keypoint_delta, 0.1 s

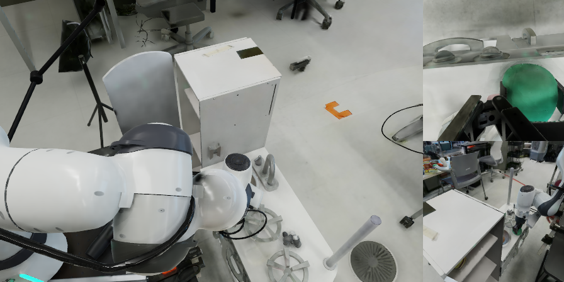R 70 1003 453, -1 100 0, -35 0 94, 51. Camera 1029, 0 78 62, 100 0 0

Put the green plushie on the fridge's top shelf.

R500491500486500537515500461
